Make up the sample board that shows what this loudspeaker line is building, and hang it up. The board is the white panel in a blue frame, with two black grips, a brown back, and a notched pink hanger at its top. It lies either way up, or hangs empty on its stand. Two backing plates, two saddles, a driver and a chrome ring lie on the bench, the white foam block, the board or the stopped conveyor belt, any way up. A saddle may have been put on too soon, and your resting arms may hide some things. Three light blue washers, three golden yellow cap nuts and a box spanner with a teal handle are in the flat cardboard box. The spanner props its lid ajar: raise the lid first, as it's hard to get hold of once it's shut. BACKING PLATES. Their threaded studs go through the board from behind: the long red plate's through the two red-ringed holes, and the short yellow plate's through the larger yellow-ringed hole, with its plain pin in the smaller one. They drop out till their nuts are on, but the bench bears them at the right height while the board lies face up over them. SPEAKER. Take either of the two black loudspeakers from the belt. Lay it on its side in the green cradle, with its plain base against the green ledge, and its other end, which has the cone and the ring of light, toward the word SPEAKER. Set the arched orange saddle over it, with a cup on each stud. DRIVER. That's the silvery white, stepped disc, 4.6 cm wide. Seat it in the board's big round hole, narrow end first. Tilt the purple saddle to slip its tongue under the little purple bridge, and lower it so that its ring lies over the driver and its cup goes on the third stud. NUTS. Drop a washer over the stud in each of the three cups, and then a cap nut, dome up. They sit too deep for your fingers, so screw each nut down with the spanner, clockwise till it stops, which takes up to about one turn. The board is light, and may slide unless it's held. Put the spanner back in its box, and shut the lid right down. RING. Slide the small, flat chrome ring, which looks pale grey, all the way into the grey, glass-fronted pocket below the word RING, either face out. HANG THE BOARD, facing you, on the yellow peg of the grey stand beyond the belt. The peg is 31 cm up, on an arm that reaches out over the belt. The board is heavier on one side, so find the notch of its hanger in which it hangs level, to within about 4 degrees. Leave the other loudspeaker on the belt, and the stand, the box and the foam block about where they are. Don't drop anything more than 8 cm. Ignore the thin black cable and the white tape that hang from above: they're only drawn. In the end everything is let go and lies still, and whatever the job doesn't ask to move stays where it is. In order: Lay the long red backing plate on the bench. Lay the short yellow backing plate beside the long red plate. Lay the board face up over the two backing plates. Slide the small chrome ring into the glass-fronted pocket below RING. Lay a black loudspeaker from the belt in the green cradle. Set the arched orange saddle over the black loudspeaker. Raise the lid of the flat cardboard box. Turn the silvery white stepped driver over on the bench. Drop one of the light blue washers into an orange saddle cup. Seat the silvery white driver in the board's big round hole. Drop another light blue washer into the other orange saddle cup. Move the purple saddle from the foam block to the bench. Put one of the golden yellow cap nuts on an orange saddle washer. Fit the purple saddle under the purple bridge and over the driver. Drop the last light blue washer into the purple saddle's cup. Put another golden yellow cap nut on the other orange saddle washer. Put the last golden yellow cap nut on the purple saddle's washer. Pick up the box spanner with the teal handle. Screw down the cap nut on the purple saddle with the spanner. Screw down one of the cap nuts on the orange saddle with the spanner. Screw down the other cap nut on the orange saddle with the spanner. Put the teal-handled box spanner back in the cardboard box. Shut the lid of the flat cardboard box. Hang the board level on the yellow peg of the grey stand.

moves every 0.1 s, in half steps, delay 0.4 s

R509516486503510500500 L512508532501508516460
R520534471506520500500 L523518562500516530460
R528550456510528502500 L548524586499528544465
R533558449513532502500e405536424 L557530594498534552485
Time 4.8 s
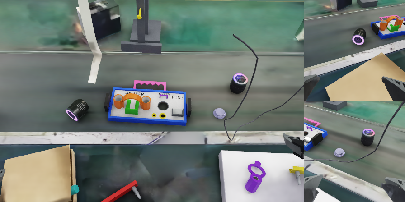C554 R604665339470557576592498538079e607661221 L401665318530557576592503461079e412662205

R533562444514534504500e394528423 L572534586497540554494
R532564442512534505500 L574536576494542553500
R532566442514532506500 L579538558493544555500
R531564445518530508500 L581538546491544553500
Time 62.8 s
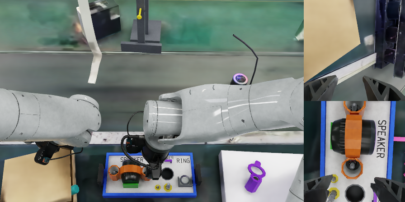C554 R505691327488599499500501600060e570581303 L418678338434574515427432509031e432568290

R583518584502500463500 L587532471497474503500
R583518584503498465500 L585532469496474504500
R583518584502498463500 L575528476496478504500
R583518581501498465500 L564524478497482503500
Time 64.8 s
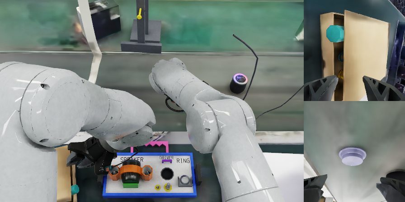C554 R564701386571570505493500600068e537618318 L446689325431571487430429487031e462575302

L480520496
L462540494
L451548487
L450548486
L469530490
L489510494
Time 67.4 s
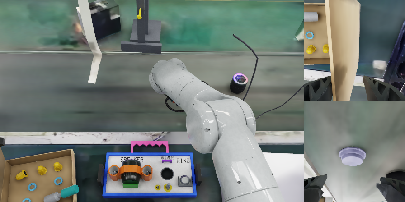C554 R564701386571570505493500600068e537618318 L398660320491598518402494483031e406571233

L450496483506488495500
L471458483e526470511
L480434486e544452517
L476438482
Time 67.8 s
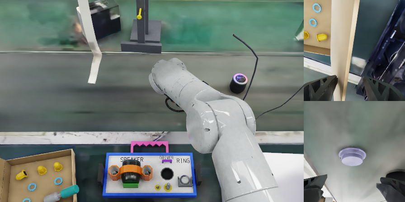C554 R564701386571570505493500600068e537618318 L372663312502595532405512470031e406574225

L485464489
L492486500e511488506
Le508490509
hold
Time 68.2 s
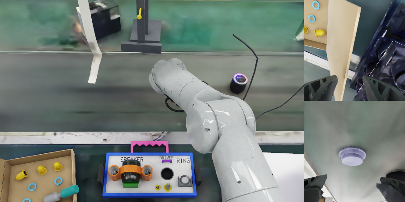C554 R564701386571570505493500600068e537618318 L367656309503594534407515467031e409571226

hold
hold
hold
hold
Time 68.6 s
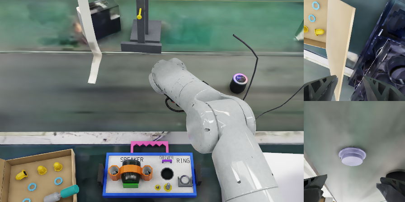C554 R564701386571570505493500600068e537618318 L366653308502594533407514467031e412569227

hold
R513530499500502500500
R526560499500504500500
R533570495
R529560496
R517532498
R509512498
hold
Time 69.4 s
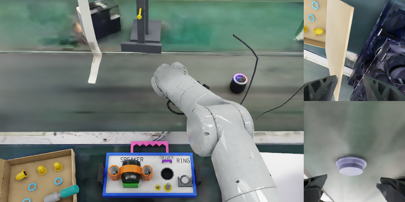C554 R567708387571571505494499600068e538624318 L365653308502594533407514467031e412569227

hold
R503500500500502500460
R501500501500502500460
R501500499500500500460
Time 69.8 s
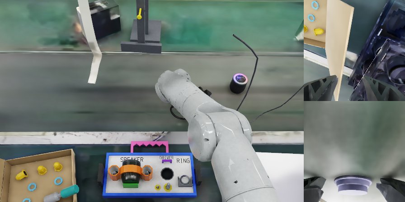C554 R569714386571571504495500600068e539630318 L365653308502594533407514467031e412568227

R499500499500500500460
R499500499499502501460
R500500500499502501460
R500502500
